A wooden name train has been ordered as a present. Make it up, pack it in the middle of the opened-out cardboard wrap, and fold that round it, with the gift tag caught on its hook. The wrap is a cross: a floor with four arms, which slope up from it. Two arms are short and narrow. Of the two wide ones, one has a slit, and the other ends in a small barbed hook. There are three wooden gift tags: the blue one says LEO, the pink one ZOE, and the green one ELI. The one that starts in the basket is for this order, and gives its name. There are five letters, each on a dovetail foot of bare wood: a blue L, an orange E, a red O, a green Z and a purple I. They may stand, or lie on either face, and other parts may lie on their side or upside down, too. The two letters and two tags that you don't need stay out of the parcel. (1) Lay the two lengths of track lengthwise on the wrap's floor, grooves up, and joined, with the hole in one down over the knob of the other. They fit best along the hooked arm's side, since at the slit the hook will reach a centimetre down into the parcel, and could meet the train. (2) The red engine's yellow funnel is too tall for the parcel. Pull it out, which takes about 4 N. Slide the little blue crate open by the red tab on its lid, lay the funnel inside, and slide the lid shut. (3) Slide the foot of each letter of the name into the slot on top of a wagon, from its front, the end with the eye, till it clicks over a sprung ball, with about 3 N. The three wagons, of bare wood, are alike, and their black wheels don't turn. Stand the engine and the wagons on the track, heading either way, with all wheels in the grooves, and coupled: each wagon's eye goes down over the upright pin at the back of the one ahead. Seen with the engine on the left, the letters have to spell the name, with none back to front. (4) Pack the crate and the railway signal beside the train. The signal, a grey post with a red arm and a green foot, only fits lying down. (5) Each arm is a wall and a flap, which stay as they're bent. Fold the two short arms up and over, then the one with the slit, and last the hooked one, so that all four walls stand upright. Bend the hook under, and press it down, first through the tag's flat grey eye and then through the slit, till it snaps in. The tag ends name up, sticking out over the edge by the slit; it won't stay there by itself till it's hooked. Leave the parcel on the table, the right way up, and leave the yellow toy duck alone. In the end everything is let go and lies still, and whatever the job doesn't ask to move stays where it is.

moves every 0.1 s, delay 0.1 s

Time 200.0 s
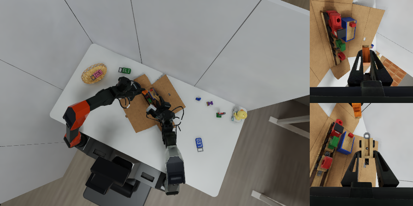C578 R506745310474539589553429546029 L487743321572565525548427550013

R489508506500495498490
R496504503
R500502501
hold
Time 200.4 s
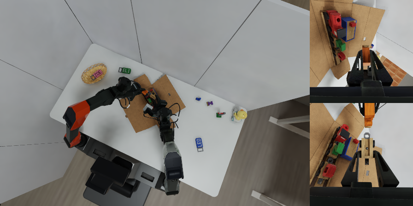C578 R502748312470540587548428550029 L487743321572565525548428550013

hold
L500500499499501500490
L500500499498502500490
L506501496
L512501494
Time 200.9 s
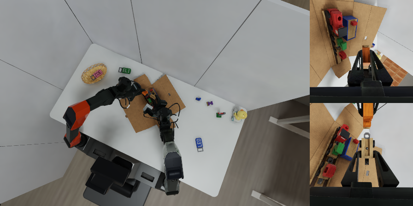C578 R502748312470540587548428550029 L488744320572565523549428550013

L511502493
L507501494
L502501498
hold
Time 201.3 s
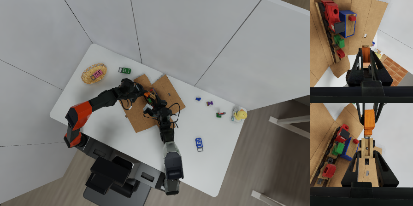C578 R502748312470539587548428550029 L491744318573565523549428549013

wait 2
L500500499
L500500498
L500500497
L500499498
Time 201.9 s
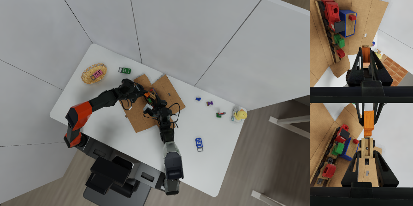C578 R502748312470539587548428549029 L491744317572565523549428550013

L502500498
L504500498
L504500497
L503501498
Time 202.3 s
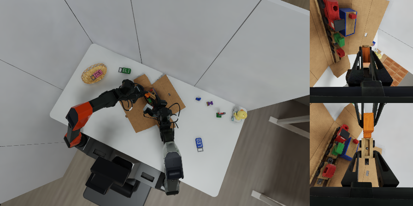C578 R502748312470539587548428549029 L492744317572565523549428550013

L504501497
L506501496
L505502496
L505502496
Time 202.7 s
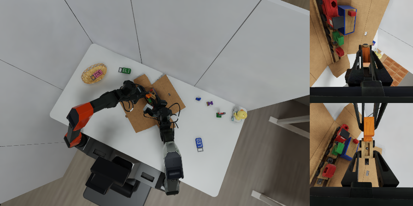C578 R502748312470539587548428550029 L493744315572565523549428550013

L505501496
L505501496
L505502496
L506502495
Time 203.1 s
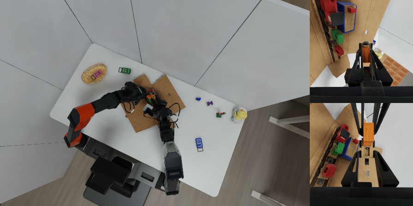C578 R502748312470540587548428550029 L495745314572565523549428550013

L505502495
L506502495
L507501494
L507501494
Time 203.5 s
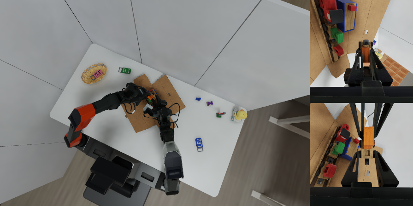C578 R502749312470540587548428550029 L496745313572565523549428550013

L505501496
L504501497
L503500497
L502500498
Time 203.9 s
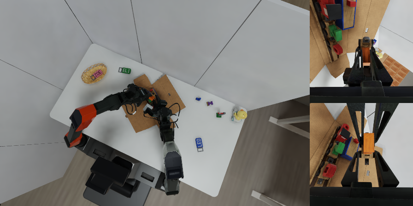C578 R502749312470540587548428550029 L498745312572565523549428550013

hold
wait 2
L501500499500500500514
L501500499500500500511
L501500500500500500508
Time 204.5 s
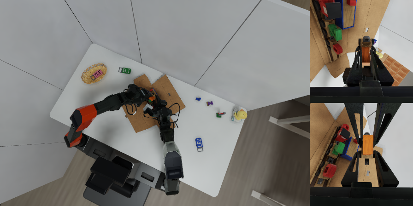C578 R502749312470540587548428550029 L498745311572565523549428550023

hold
hold
hold
L488491498
L477481495
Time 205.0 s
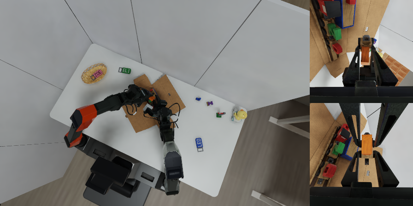C578 R502749312470540587548428550029 L498746311572566523549429550023

L477478495
L483480497
R515505477495504503490 L492492498
R529511455490507505490 L497500498
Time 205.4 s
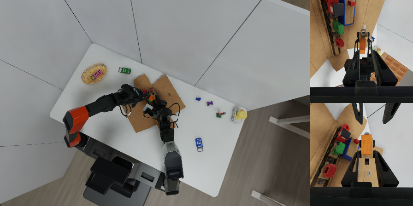C578 R502749311470541586549429551029 L491738310572565524548428550023

R531512443483510512490
R525508444480511519490
R514506457479511523490
R507509468478512525490
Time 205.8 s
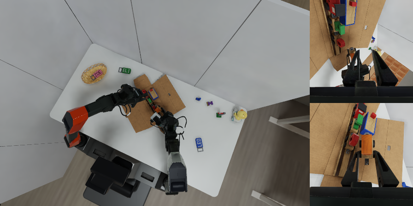C578 R510757291470557577568456559029 L491739310572565524549428550023

R500515483479510521490
R497523493480508517490
R496523500486505510490
R496523502491502504490
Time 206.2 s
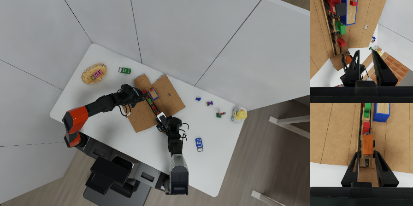C578 R510762285462566565583493556029 L491739309572566523549429550023

R497515502495500502490
R498507501
R498503500
hold
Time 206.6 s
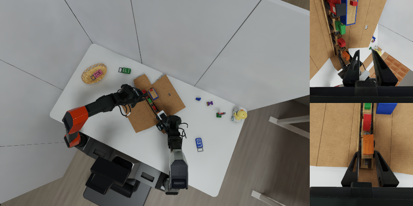C578 R509767285461569561583499555029 L491739309572566523549429550023

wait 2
R500506498
R501512497498501502490
R501513497
R502511498
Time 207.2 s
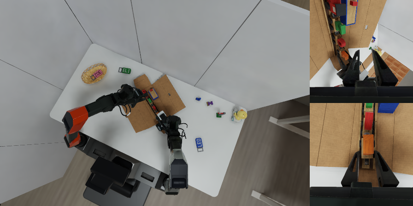C578 R509769285459569560583500556029 L491739309572566523549429550023

R502506499
R502503500
R502502500
R502501500
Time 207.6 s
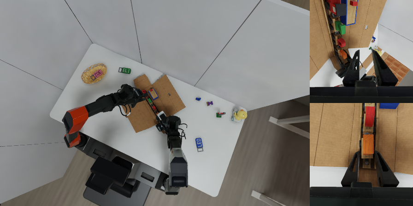C578 R509770285459569560583501555029 L491739309572566523549429550023

R502501500
R502501500
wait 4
R498501500
R497501501
R497504500
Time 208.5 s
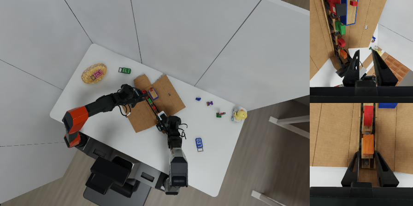C578 R509771285460569560584501555029 L491739309572566523549429550023

R498506500
R498507499
R498505499
R498503500
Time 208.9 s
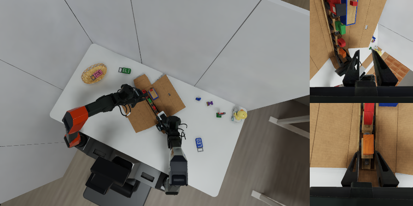C578 R509772285460569560584501555029 L491739309572566523549429550023

R498501500
R498501499
R498501499
R498501499
R498501499
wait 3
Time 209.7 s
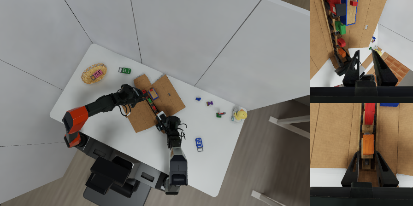C578 R508773285459569560584501555029 L491739309572566523549429550023

hold
R500501500500499500514
R500501500500499500510
R501500500500500499506
R502500501
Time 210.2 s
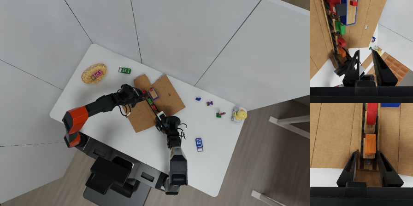C578 R508773285459568560583502556039 L491739309572566523549429550023

hold
hold
hold
R500497500
R499493501
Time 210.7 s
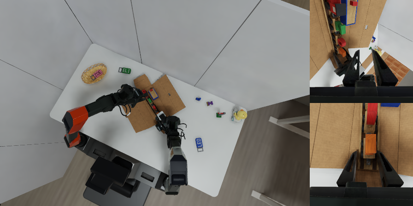C578 R508773285459569560583501556039 L491739309572566523549429550023

R500490501
R501487502
R501488503
R501488504503500501500
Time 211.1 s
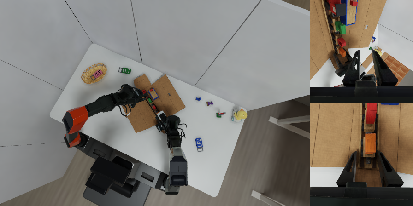C578 R508772284460571558583502555039 L491739309572566523549429550023

R504482500
R506475496
R521455491506503498500
R534439487510506495500
